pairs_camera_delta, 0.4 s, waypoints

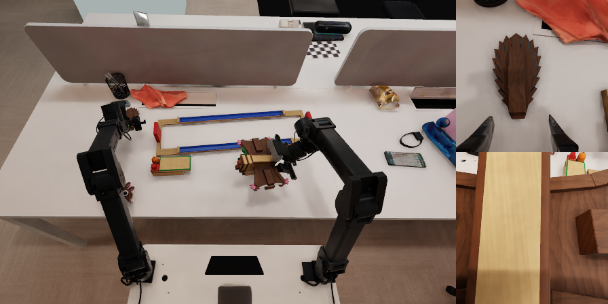R 136 49 861, -80 45 39, -24 -85 47, 31. L -438 -125 1077, -12 -20 97, 98 -15 9, 52. Camera 915, 2 -53 -85

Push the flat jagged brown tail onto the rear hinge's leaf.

R: position x=+0 y=+0 z=+0 rotation rx=+0.0 ry=+0.0 rz=+0.0 grip=-31 | L: position x=-8 y=-4 z=+8 rotation rx=+0.3 ry=-1.0 rz=+0.1 grip=+1
